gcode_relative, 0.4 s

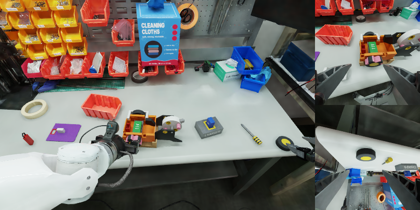R 394 -572 73, 81 18 -56, -22 98 0, 83. L 447 101 108, 66 -22 -71, -29 -96 2, 79. Camera 96 17 658, 68 -8 -73, -12 -99 0

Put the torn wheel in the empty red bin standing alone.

T1 G91 G1 X0.0 Y0.0 Z0.0 A0.0 B0.0 C0.0 S83.3
T2 G91 G1 X-3.5 Y-12.0 Z0.6 A-3.0 B-1.2 C4.3 S78.8
